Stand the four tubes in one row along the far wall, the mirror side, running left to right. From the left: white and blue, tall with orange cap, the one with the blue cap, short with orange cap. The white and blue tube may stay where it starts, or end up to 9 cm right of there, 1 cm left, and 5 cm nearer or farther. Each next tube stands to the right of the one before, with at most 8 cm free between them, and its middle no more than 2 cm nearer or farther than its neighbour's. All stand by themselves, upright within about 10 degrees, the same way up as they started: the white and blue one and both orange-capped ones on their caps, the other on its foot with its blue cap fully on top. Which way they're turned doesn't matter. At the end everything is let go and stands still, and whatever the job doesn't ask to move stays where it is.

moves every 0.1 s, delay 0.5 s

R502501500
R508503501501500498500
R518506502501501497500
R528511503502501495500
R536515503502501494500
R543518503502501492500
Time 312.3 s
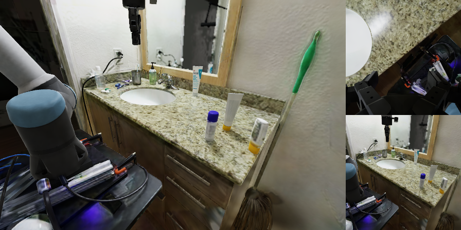C527 R465505402499600499513500401085

R549520501502502491500
R554522499502503489500
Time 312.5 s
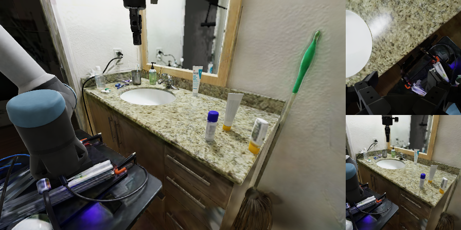C527 R467506402501600500513500401085

R556523496502503488500
R557524494502503488500
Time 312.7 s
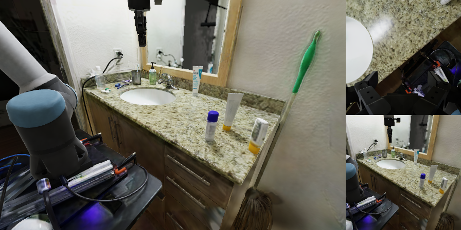C527 R473507403504600501512501401085

R558524490502503487500
R557524486502503487500
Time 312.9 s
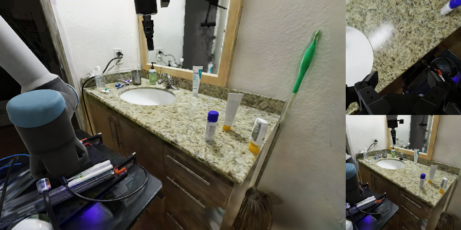C527 R481510404510599503512502401085

R554523483501503486500
R551523481500503486500
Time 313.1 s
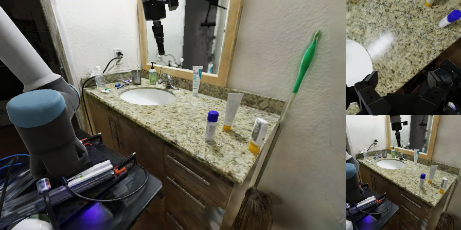C527 R491514403517598504510503401085

R547522478500504486500
R543520476500504487500
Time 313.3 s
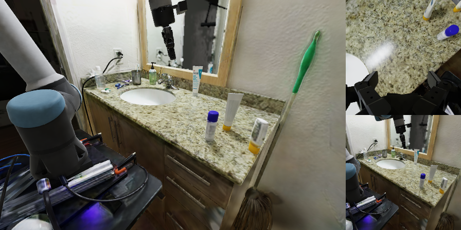C527 R502517402526596505509503400085

R537518475499504487500
R532516475499503488500
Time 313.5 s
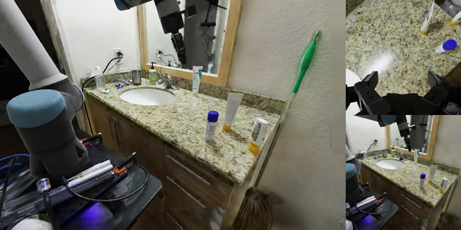C527 R513521400535594506507504400085

R527515475498503488500
R523512475499503490500
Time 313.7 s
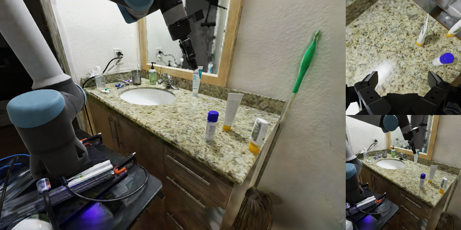C527 R522524397544590506505504400085

R517511478498503491500
R513509480499503493500
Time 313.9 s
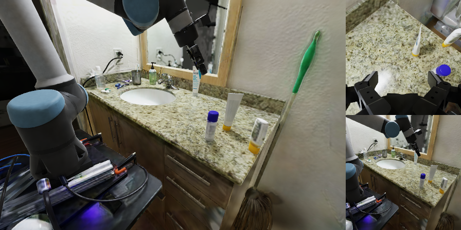C527 R530527392552585504503503400085

R509509484499502494500
R506507487499502496500
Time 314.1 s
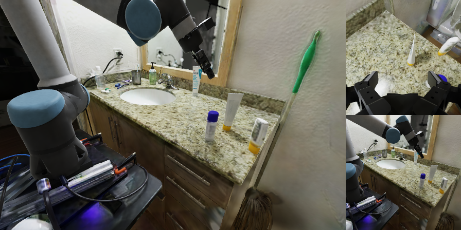C527 R536529388559581503502502400085

R503506492
R500504496
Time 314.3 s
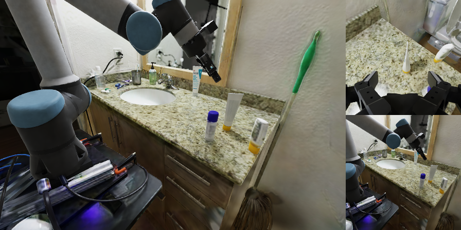C527 R540531384565576501500501400085

R499504499
R498503499
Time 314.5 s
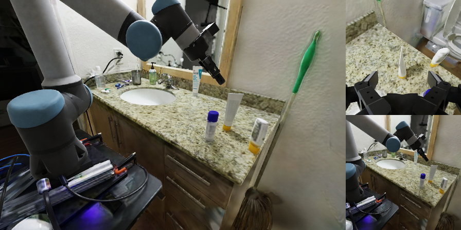C527 R543532380568573499498501400085

R499503499
R499503500
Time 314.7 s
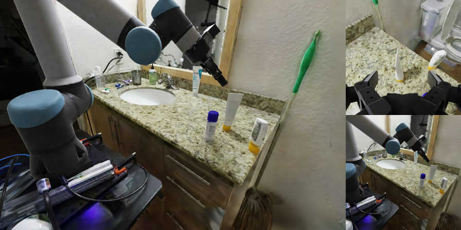C527 R544532378570571498497500400085

R499502500
hold
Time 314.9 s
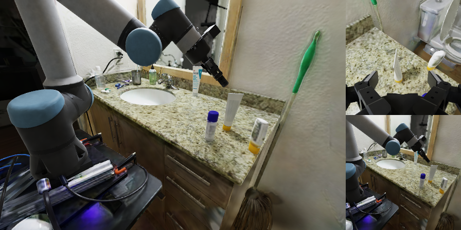C527 R545533378571571498497500400085

hold
hold
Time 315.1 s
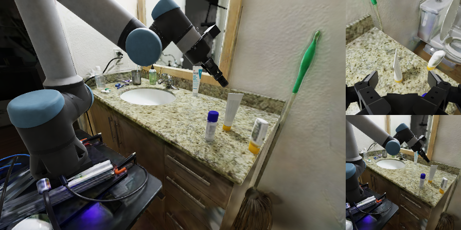C527 R544533378570571498497500400085

hold
R505504501500501499500
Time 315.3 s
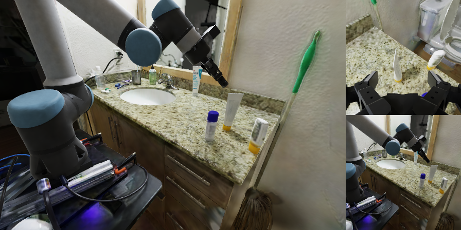C527 R544533378570571498497500400085

R520515504500503499500
R537529508500505500500
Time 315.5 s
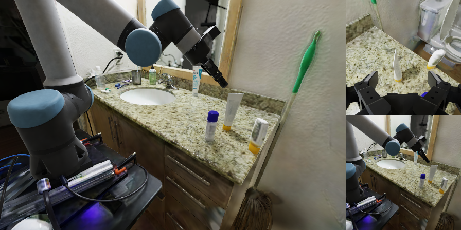C527 R544533378570571498497500400085

R546540512500506500500
R543542513500506500500
R530532511500504499500
R515515506
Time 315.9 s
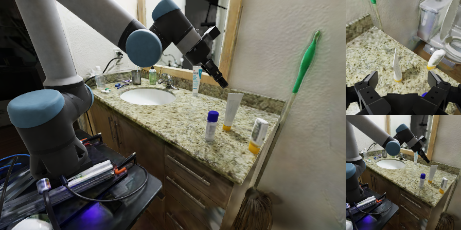C527 R545534378570571497496500400085

R504503502
R501499501
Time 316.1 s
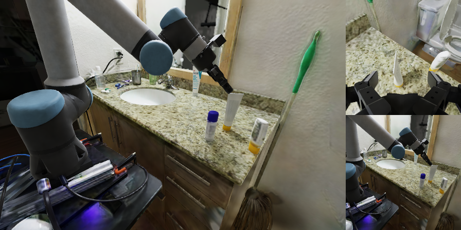C527 R552540379570571495493500400085

R501499501
hold
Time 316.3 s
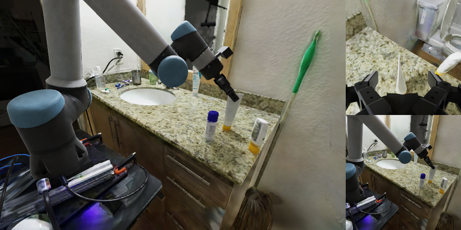C527 R560548381570571492489500401085

hold
hold
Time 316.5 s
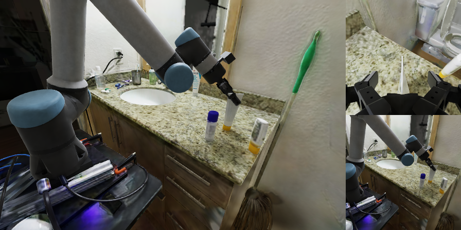C527 R562551382570571491488500401085

hold
R501499500500500500460
R501499500500500500460
R500500500500500500460
R500500500500500500460
R500500500500500500460
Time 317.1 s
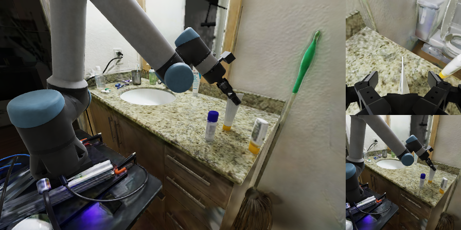C527 R562550382570571491488500401085

R500500500500500501460
R499500500500500501472
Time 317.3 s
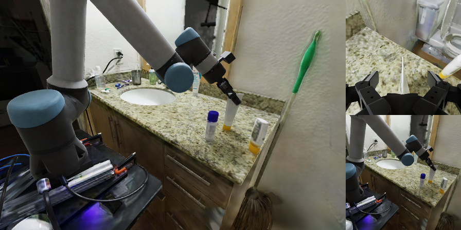C527 R562550382570571491488500401076

R500500500500500500485
R500499500500500500490
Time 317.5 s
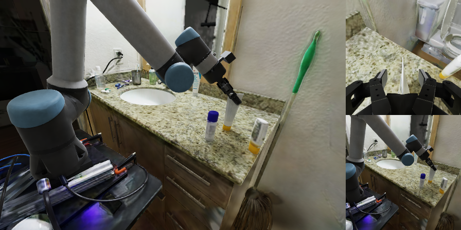C527 R562550382570570491488500401048

R500500500500500500490
R499500500500500500490
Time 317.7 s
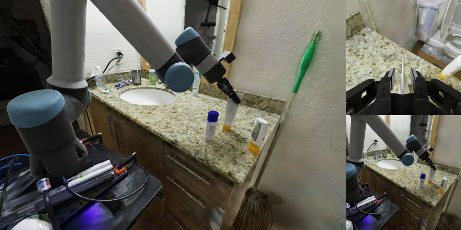C527 R562550382570571491488500401022

hold
R500491501
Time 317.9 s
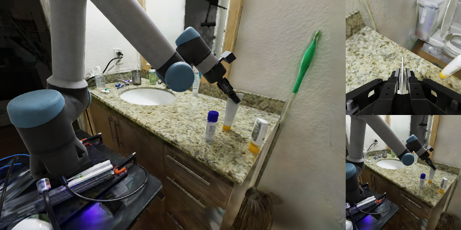C527 R562550382570571491488500401010

R500483503
R499474510
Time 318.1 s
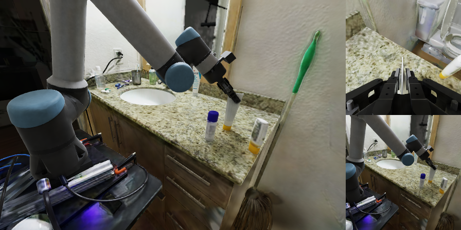C527 R562550382570571491488500401010

R498471517
R498469521
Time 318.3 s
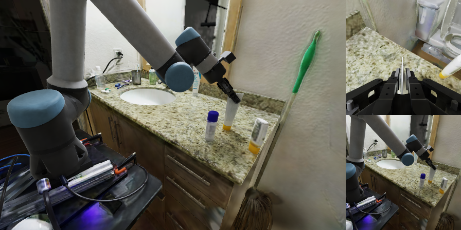C527 R562550382570571491488500401010

R498468521
R499479513
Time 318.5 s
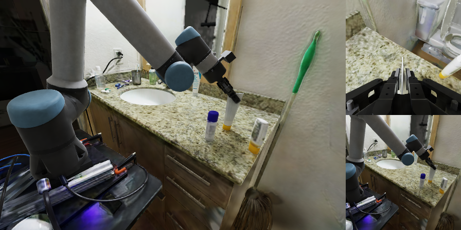C527 R562549383570571491488500401010

R500489505
R501498500
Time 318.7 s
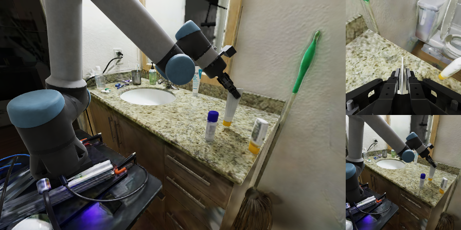C527 R562545384570571491488500401010

hold
R501498500
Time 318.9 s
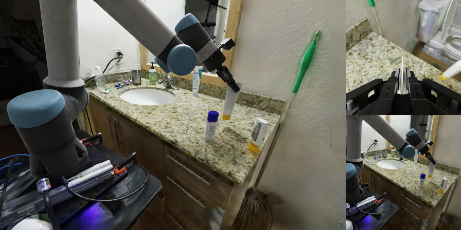C527 R561539388570571491488500401010

hold
hold
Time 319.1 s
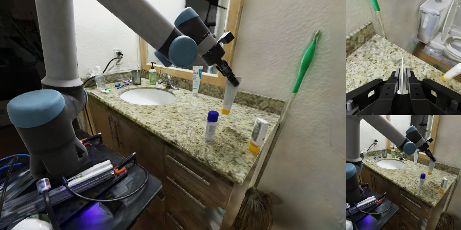C527 R561536391570571491488500401010

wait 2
R501500507500497501490
R503501527500488502490
R505502555499475504490
R504503582499464504490
R498501598499456504490
R490499605500453502490
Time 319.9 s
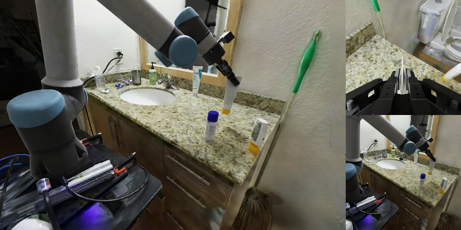C527 R561535391570571492488500401010

R483495603501453500490
R479493592503458498490
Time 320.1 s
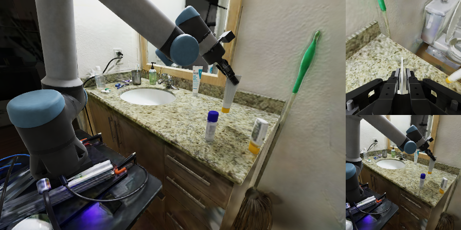C527 R562535396570572498497500400010

R479493572503466497490
R485496546502478498490
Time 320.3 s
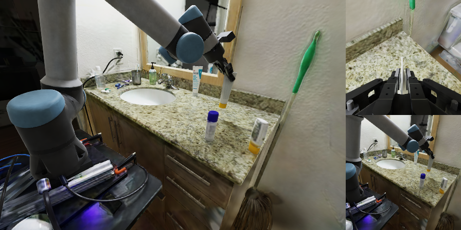C527 R563535412567573514521499402010

R492500521501490499490
R497502506
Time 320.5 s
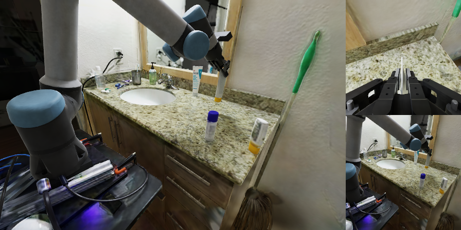C527 R561534431559574533549500413010

R499504501
R499504501
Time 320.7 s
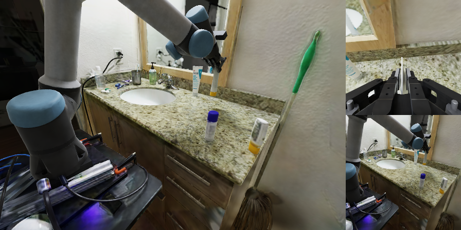C527 R557532447550572549570500428010

R499504501
R499502500
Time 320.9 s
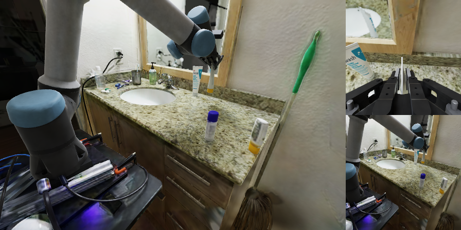C527 R555531455544570555578499438010

hold
hold
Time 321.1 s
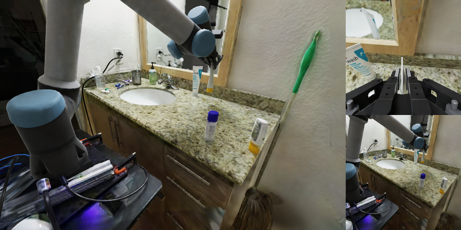C527 R555531455544570556579500439010

hold
hold
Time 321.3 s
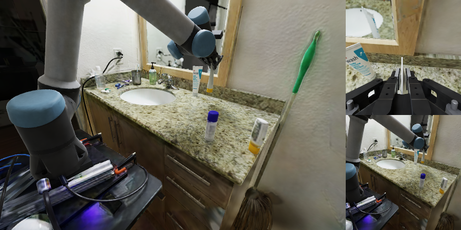C527 R555531455544570556579500439010

R503512512499502501490
R509537539499505501490
R511559564500508500490
R507556561501508499490
R502530534500504499490
R500507510
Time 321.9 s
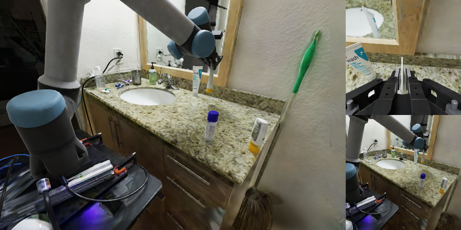C527 R555532456544570556579500439010

hold
hold
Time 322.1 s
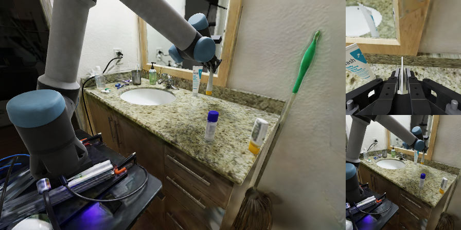C527 R556539464545571554577500436010

hold
R500500500500500501540
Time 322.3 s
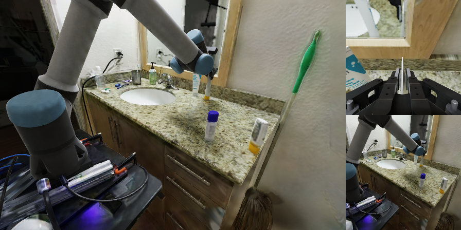C527 R557549474548571552574500432010

R500500500500500501540
R499491499500500500540
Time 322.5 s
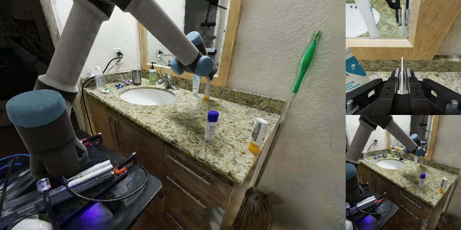C527 R557550475548571552574499432010

R498481497500501500540
R490470488500501500536
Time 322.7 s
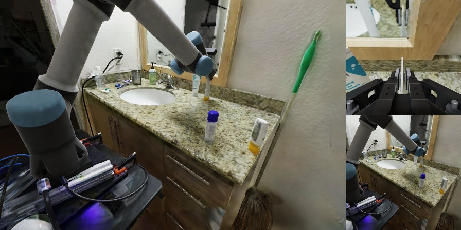C527 R557550475548571552574499432010

R483465481500500500525
R478460475501500499513
